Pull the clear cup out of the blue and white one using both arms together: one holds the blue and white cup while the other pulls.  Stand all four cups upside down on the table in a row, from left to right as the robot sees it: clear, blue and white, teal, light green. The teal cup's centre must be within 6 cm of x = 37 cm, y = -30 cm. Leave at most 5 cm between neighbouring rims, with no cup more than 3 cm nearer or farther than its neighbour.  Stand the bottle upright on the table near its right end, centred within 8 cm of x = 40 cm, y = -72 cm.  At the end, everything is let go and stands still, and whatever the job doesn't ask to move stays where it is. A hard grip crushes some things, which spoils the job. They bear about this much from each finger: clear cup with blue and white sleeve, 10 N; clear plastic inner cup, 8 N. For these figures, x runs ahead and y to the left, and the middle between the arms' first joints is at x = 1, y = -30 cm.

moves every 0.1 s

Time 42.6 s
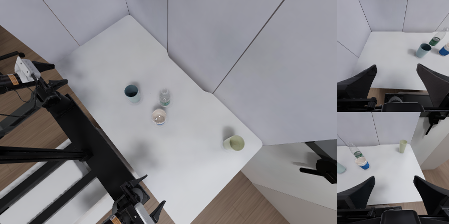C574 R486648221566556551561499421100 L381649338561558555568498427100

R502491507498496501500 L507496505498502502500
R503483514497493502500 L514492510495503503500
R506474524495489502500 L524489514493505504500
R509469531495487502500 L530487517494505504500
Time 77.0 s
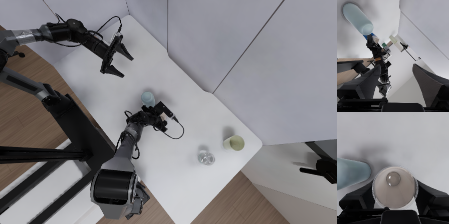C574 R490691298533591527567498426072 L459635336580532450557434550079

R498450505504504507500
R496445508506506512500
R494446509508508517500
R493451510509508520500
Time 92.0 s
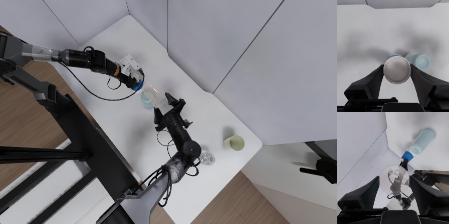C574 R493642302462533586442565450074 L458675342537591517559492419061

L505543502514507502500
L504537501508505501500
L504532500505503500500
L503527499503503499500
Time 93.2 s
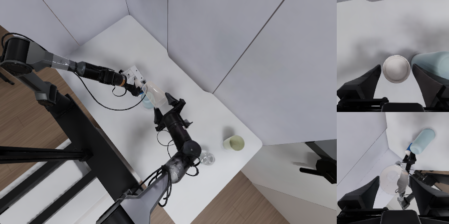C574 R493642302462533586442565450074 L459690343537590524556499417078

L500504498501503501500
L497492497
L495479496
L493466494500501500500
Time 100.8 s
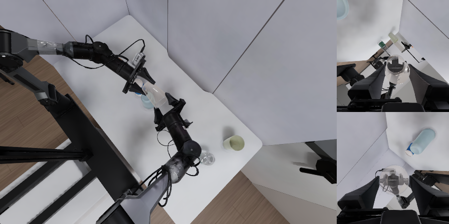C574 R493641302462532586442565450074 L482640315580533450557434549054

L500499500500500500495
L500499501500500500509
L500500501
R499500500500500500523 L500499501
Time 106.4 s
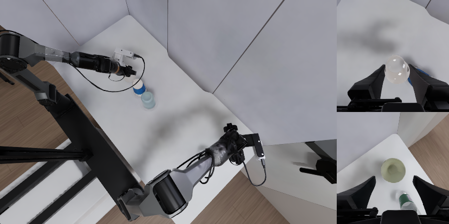C574 R575675262540592502510498400096 L444683362514590542595500469054

R504498503 L497504501
R504498503 L496504501
R504498503 L497503501
R504498503 L497503501
R504498503 L497503501
R503499503 L497503501
R502499502 L497503501
L497503501
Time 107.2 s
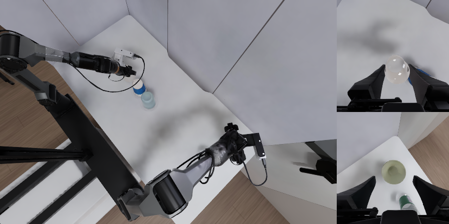C574 R576675262542591503510498401096 L444683362514589543595500469054

L498503500
L499502500
hold
hold
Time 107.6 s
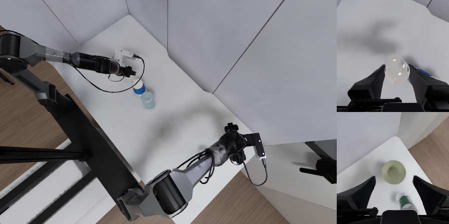C574 R576675262542591503510498401096 L443684362513589543595501469054

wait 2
R504509501 L500507500
R508516502 L500514500
R511523502 L500517500
R513526501 L500517500
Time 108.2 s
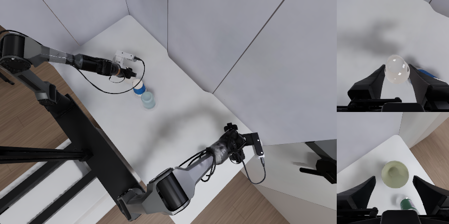C574 R577680263542591503511498401096 L443688362513589543595501469054

R514522500 L500510500
R513518500 L500506500
R510509501501501499495 L499506499499500501520
R507502501501500499495 L499505499499500501520
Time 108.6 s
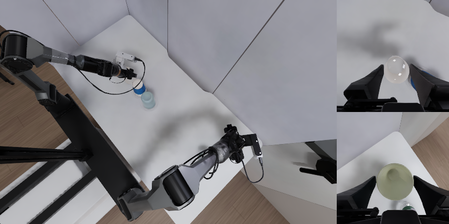C574 R580686263541591502510498401093 L443690363513589543595501469068

R505498501501500499495 L499504499499500501511
R505497501501500499495
R504498501501501499495
R504498501501501499495
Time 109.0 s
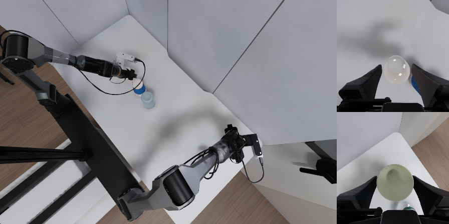C574 R580686263541591503510498401086 L443690363513589543595501468073

R503498500501500499495
R503498500501500500495
R503498500500500500495
R503499500500500500495
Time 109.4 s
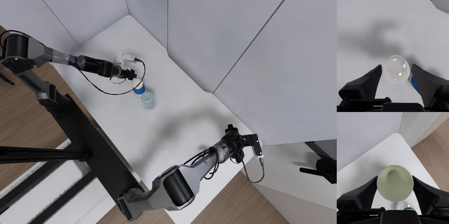C574 R581686263542591503510499401079 L443690362513589543595501469073

R502499500500500500495
R501500500500500500495
R501499500500500500495
R501500500500500500495
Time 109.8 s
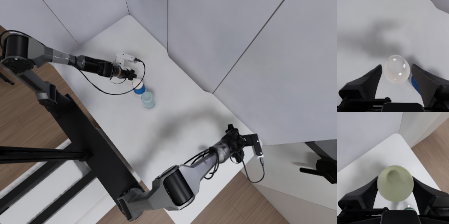C574 R581686263542591503510499401073 L443690362513590543595501469073

R501500500500500500495
R501500500500500500495
R501500500500500500495
R501500500500500500495
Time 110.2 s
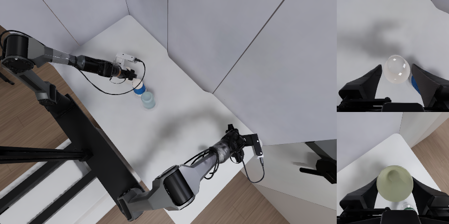C574 R581686263542591503510499401070 L443690362513590543595501469073

R501499500500500500495
R501499500500500500508
hold
R501489500 L499488498
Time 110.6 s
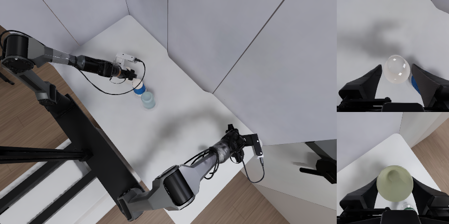C574 R581686263542591503510499401070 L443690362513590542595501469073

R501479500 L498477495
R493469503502501503500 L499462492499500498500
R484464506505501506500 L501450489499499497500
R472464511508501509500 L504449487495499495500
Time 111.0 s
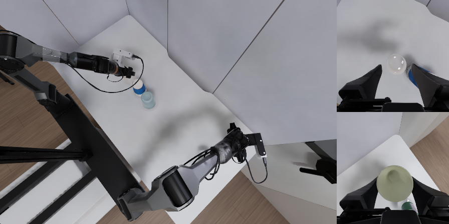C574 R579679264539592504509501400070 L443680360514590541595500470073

R464465514510501510500 L506452486491499493500
R461469516511501511500 L506457485489499492500
R457474519511501512500 L507462486488498491500
R454479520511500513500 L507466487487498491500
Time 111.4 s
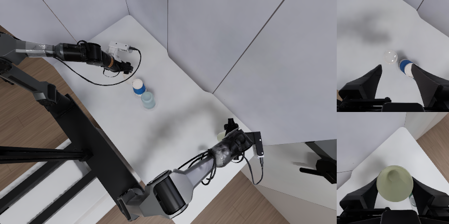C574 R569670268529595514505513401070 L445668355520593530595489472073

R453483519511500513500 L507468487486498491500
R453484519511501514500 L508470487486498490500
R452484519512501514500 L508471486486498490500
R453484519512501514500 L508473487487498490500
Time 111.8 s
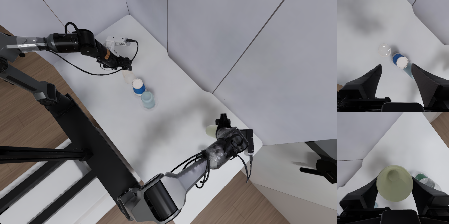C574 R556666274517595525502525403070 L447661352527595516595477478073

R452485520512501514500 L508474487486498489500
R452485520512501514500 L508475487486498489500
R453485520512501514500 L508476487486498489500
R453485520512501514500 L508477487486499489500
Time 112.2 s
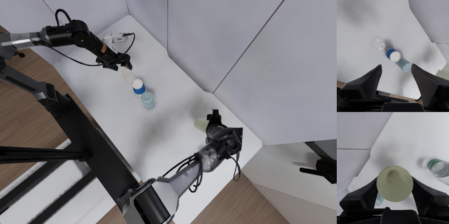C574 R544662280505593536495537407070 L449655348536593501592465486073

R452484521512501514500 L508477487486499489500
R454485520511501514500 L507478487487499489500
R454484520512501514500 L507477488487498489500
R453483521512501515500 L507478488486498488500
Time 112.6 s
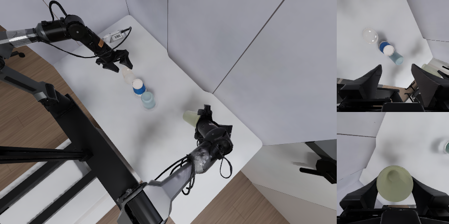C574 R531659286494588547487546412070 L452651345545588488589454495073

R456483520512501514500 L506480489487498489500
R456482521513501514500 L506480488486499489500
R455481521513501515500 L504482487485499489500
R461482520512502513500 L503485487486499490500
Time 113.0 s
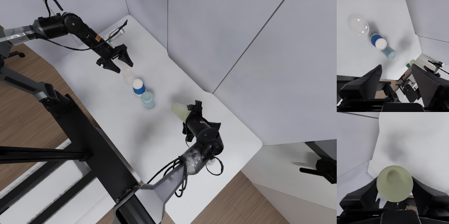C574 R519655292482580557478553418070 L454646342555580476583445506073

R462480522513502513500 L502485488486499490500
R461479523514502514500 L503484488485498489500
R465481520513502513500 L502486489487499490500
R464480521513502513500 L502485490486499490500
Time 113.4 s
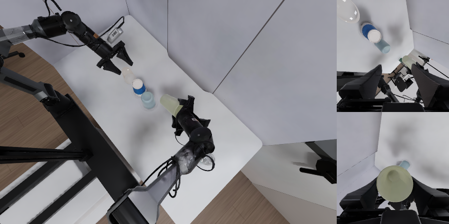C574 R508651299474569567468559426070 L455643340563570466577439518073

R463479522514502514500 L501484490485499489500
R468480519513501511500 L501485491487499490500
R467480520514501512500 L501485490485499489500
R465479521515502514500 L501484491484499488500
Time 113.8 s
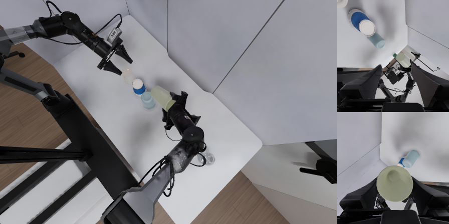C574 R499647305467557575458563435070 L456640339571557459570435530073

R470482517513501512500 L500486492487499490500
R471483516512501511500 L500486493488499490500
R474485515511501509500 L500487494488499491500
R474486513511501509500 L500488494489500491500
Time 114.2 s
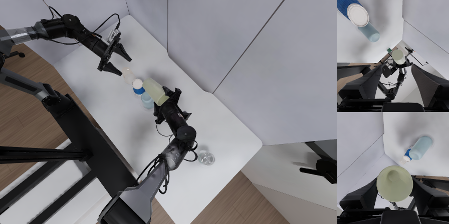C574 R491645311463544582449564443070 L457637338577544454563434541073

R480488509509501507500 L500490494492500493500
R483489507508501506500 L501493494493501495500
R485490507507500505500 L502495494493501496500
R485490506506500504500 L503495494493501496500
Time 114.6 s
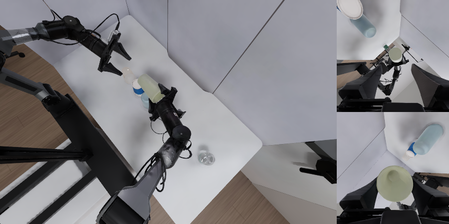C574 R486644313462537585444564447070 L457635337579537452559434546073

R487491504505500503500 L502497495495500496500
R491493502504500502500 L503499495496501497500
R494493500503500501500 L505500494
R495492500503499501500 L506501493
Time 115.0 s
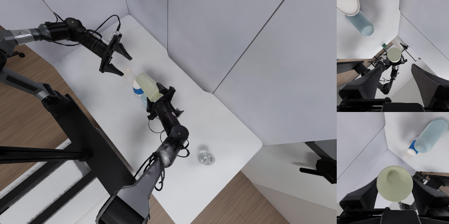C574 R485644314462535586443564449070 L458635337581533451557434549073

R495492500 L507501492
R495492500 L506500493
R495492500 L504500495
R495492500 L503499496
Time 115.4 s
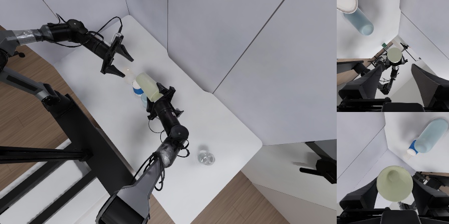C574 R485644314462535586443564449070 L460636336580533450557435549073

R495492499 L502499496
R495492500 L502499497
R495493499 L501498497
R495493499 L501498497
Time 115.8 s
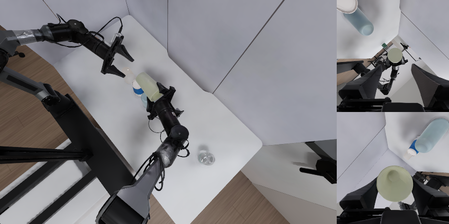C574 R485643314463535586443564449070 L460636336580533450557435549073

R495493499 L501498497
R495493499 L501498497
R495493499 L501498497
R495493499 L501498497
R495494499 L501498497
R495496499 L501498497
R497498499 L501499497
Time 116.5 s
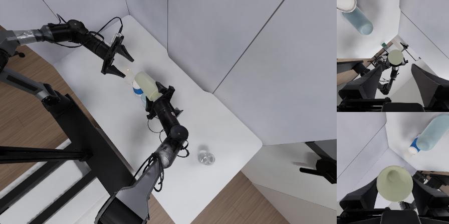C574 R484641314462533586443565450070 L460635335580532450557434549073

L500499498
hold
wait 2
R500502500499500500490 L507503495
L513506491
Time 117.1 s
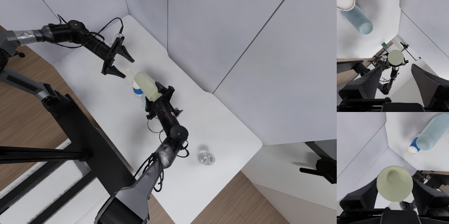C574 R484641314461533586443565450070 L461636334580532450557434549073

L522511487
L527514486
L527512487
L525509489
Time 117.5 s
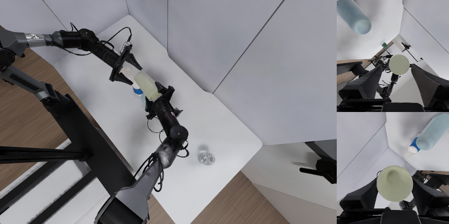C574 R484641314461533586443565450070 L468641329579533449558435549073

L521504492
L519502493
L512500497
L507498500
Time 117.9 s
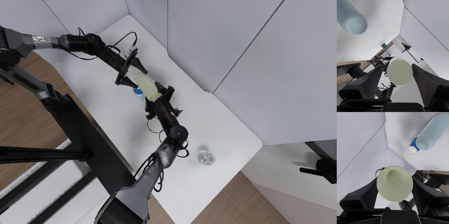C574 R484642314461533586443564449070 L473643326580533449558435549073

L504497502501499499460
L503496502501499499460
L502497501501500499460
R501498501 L501498500501500500460
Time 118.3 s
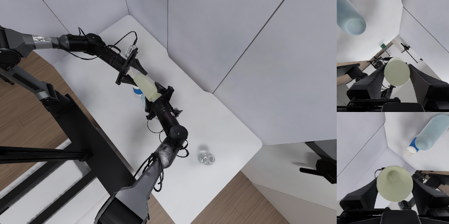C574 R483642314461534586443565449070 L474642326580533450557435550056

R501498501 L501498500501500500460
R501498501 L501498500501500500460
R501499501501501500525 L501498500
R501499501501501500525 L501498500
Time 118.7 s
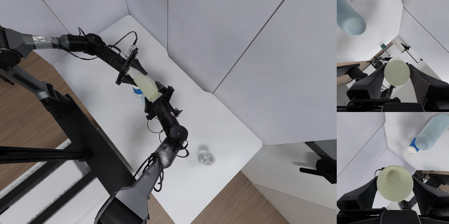C574 R483642314461533586443564449085 L474643326580533450557435550056

R501499501501501500516 L501497500
L501497500
L500497500
L500497500
L500498500
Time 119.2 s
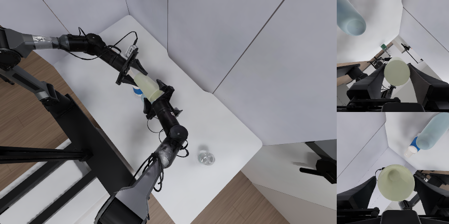C574 R483641314461533586443565450093 L474643326580533450558435549056

R508500492 L493498508
R515501484 L487497515
R523495476 L485498515502502500490
R527490471499501500500 L486499512505503500490
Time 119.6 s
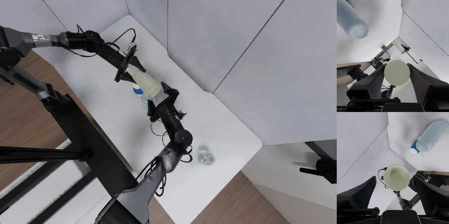C574 R489640310463532587442565451093 L472643330580535451558435549056

R519491476 L489498506505503500490
R518482482499502501500 L495497500507504500490
R520473486500504501500 L499497497510505501490
R522466487500505501500 L501497496512506502490
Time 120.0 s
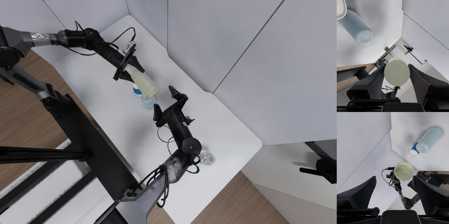C574 R496634305467532589440565454093 L470645331577540450562432540056

R525464487500507500500 L503500493514506503490
R526465489499508500500 L504503492515506503490
R526466490499508501500 L505504492515506503490
R529468489499510501500 L506505492515506503490
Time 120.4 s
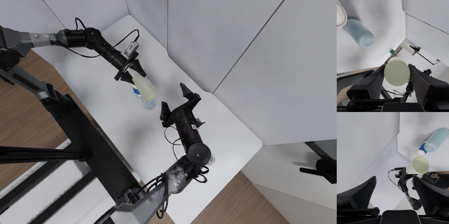C574 R505622302476532592436566460093 L472646327571551452566429524056

R532471487499510501500 L507506492515505504490
R533473486499511501500 L508508492515505504490
R536478484498512501500 L509510492516505505490
R538483482498512501500 L510511492518506505490
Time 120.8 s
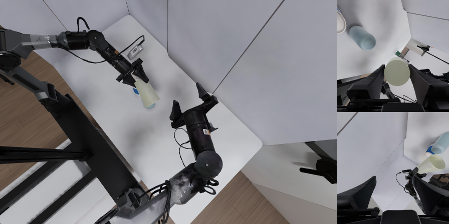C574 R516614298488532594431565469093 L474648323565562456571430506056

R532489484499510501500 L509509494515505504490
R528495486499508501500 L509510493517506505490
R524499488499507501500 L511511492519506505490
R517501492498505501500 L513513490522507506490
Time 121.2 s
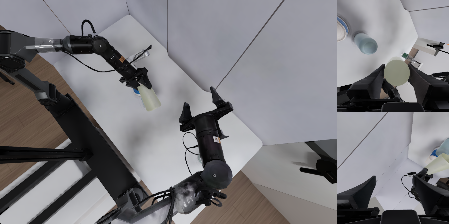C574 R524610293497531595429566476093 L477651319558573463574434485056

R511503495498502501500 L513514490523508506490
R507504498 L513514491523508506490
R505505499 L513515492523508506490
R504506499 L512515491523508506490
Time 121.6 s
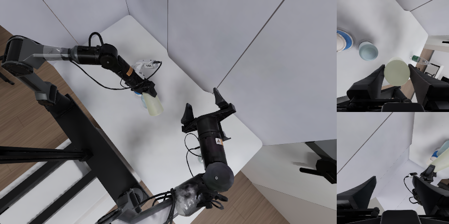C574 R526610293498531595429566477093 L481656314550584478575446462056

R504506499 L512516491523508506490
R504506499 L512516492523508506490
R504506499 L512516493523508507490
R504506499 L512516493524508507490
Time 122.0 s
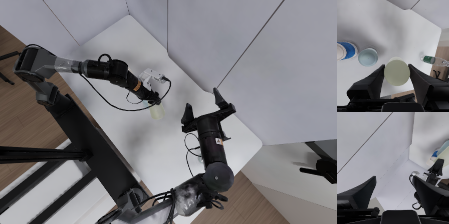C574 R526610293498531595429566477093 L485662310542591495573463442056

R504506499 L512517494524508506490
R503505499 L512518494524508506490
R502503500 L513519495524508506490
L513520496522507506490
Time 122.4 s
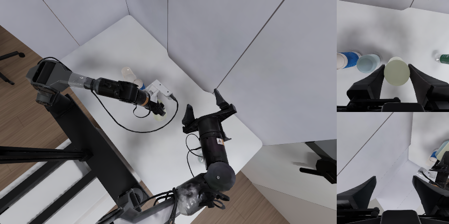C574 R526611292498533595428565476093 L490669306536592514567485427056

L512521496521507505490
L509523499516505504490
L506524501512503502490
L503524504507501501490
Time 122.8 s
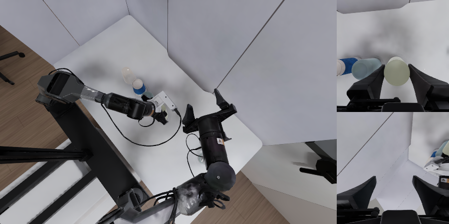C574 R527611292498533595428565476093 L492678304533591526562500422056

L502523504504500499490
L502522504
L501522503
L501515503
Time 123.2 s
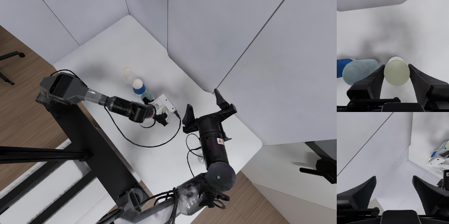C574 R527611292498533594428565476093 L492684304534590528562501421056

L501508503
L500503503501499500518
L499503503501499500518
L499504503501499500516
